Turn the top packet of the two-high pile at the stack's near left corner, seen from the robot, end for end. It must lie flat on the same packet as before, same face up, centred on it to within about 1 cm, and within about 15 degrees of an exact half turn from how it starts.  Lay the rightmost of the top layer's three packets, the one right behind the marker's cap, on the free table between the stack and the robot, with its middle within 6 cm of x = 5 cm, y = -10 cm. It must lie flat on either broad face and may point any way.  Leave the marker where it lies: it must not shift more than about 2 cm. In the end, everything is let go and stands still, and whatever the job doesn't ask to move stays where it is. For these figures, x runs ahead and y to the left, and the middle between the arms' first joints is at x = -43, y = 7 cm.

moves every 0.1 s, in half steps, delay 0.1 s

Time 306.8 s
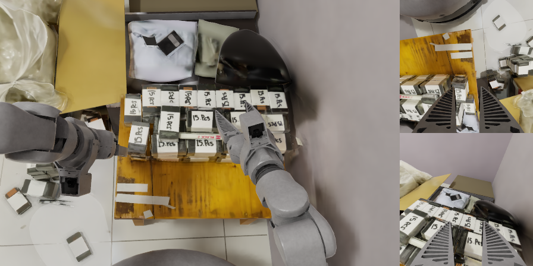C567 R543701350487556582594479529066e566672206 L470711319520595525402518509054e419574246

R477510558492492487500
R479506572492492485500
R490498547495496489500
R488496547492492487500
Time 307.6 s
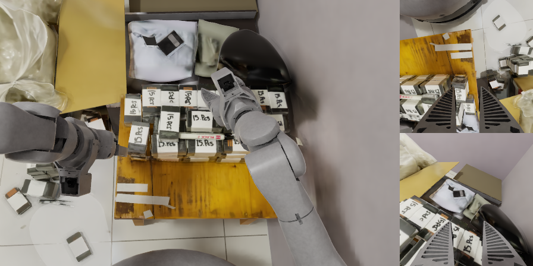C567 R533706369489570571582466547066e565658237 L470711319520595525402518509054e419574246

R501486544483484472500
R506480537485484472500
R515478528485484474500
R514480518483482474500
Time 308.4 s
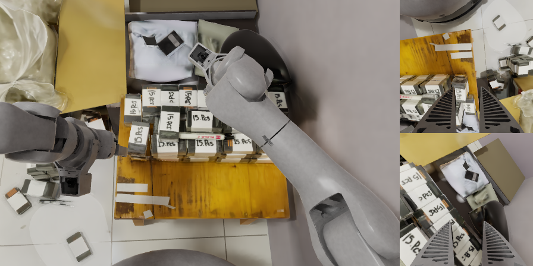C567 R535707371504589546548458577066e562631261 L470711319520595525402518509054e419574246

R519476490485480478500
R519482480483478478500
R521484476483478478500
R523488473483478478500
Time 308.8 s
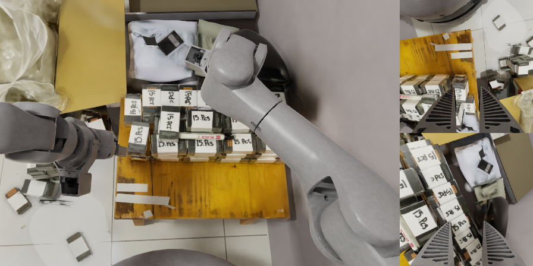C567 R540705366513593534529463588066e561622265 L470711319520595525402518509054e419574246

R524490467483478478500
R527492463481476477500
R527496461482478480500
R524496467486482484500
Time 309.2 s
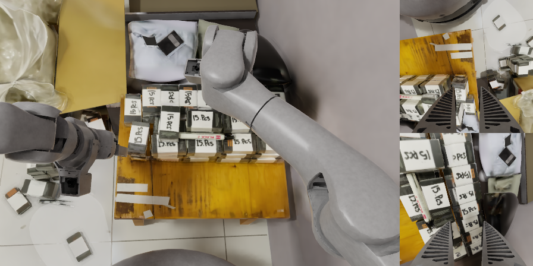C567 R546705358523594524509473596066e561618266 L470711319520595525402518509054e419574246

R521498472488486486500e511470509
R519498480489488489500e507468509
R509486495495490493500
R507494489495492493500
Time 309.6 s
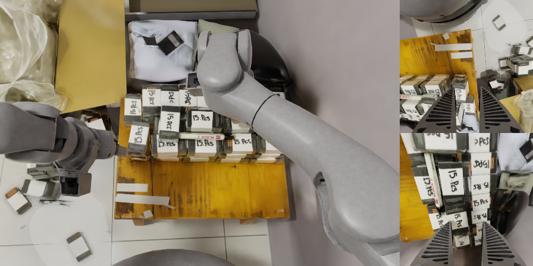C567 R550705353529594519499481598066e563614267 L470711319520595525402518509054e419574246

R508500487495494495500
R507500491495494495500e501478506
R509500491497496496500e501474506
R500488502500496496500
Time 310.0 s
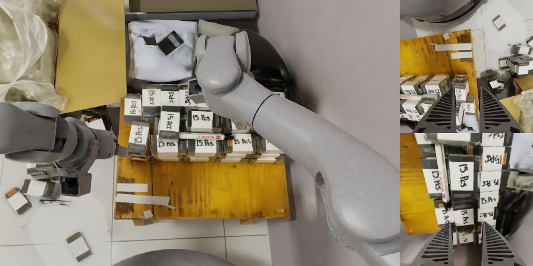C567 R552706350532593516495485599066e564612268 L470711319520595525402518509054e419574246

R503494494497496496500
R505500491496496498500
R504500497e504484502
R504498500e500486502
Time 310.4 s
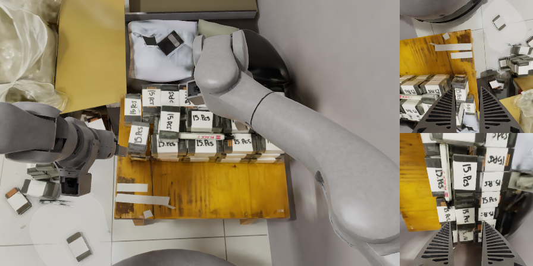C567 R553706348533593514493487599066e564610268 L470711319520595525402518509054e419574246

R497492506
R498498502
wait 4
R506516501498498500500
R510530501498496498500
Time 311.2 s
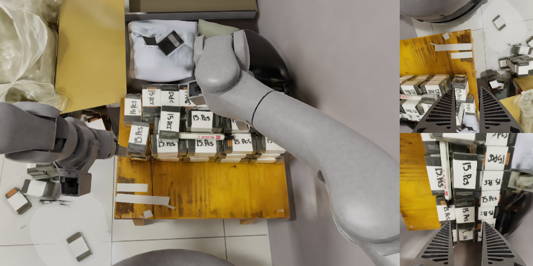C567 R552706349533593515492487599066e565609268 L470711319520595525402518509054e419574246

R510534497
R508528499
R510520503e498500500
R508518503e500496502
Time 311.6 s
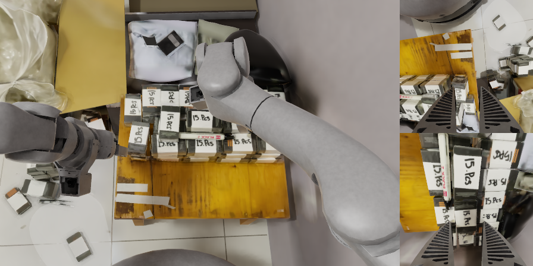C567 R555713348534593514491488599066e564612268 L470711319520595525402518509054e419574246

R499502508
R500504504
R504508502
R504512500
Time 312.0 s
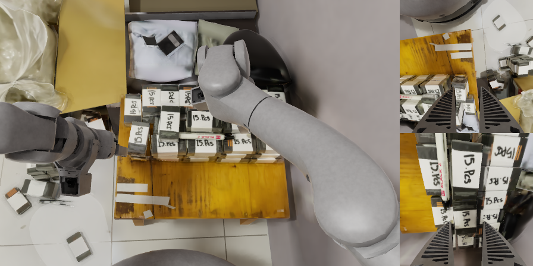C567 R555713350534593515491487599066e563612268 L470711319520595525402518509054e419574246

R504514498
R504512498e502498500
R502508498e502494502
R497498506
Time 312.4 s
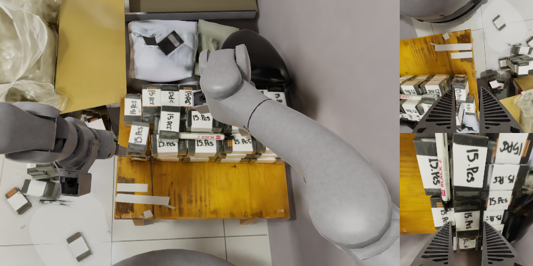C567 R556716349534593515491488599066e563613267 L470711319520595525402518509054e419574246

R500498504
hold
hold
hold
R500500500500500500460
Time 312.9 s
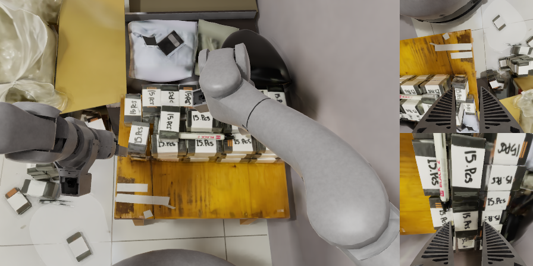C567 R556715350534593515490487599066e562612268 L470711319520595525402518509054e419574246

R500500500500500500460
R500500500500500500460
R500500500500500500460
R500500500500500500460
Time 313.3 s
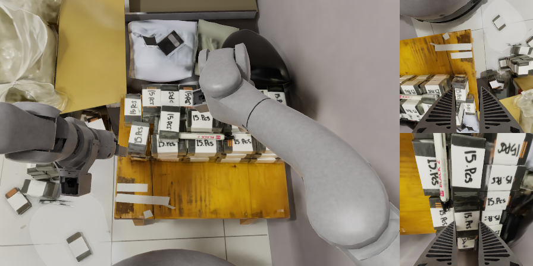C567 R556715350534593515490487599048e563611268 L470711319520595525402518509054e419574246

R502474498
R504446498
R502436482
R496442463502500500490
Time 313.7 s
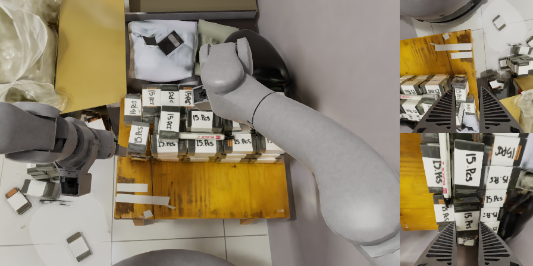C567 R555708347533593515490488599048e567605269 L470711319520595525402518509054e419574246

R490466446502498500490
R483484440502498500490
R478494435500498500490
R486494462
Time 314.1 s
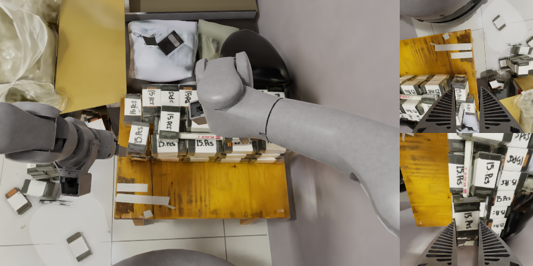C567 R552705335534593516487488598048e573597270 L470711319520595525402518509054e419574246

R484500462502498500490e508482499
R476506447502496502490e508484499
R477506437500494500490
R488502464
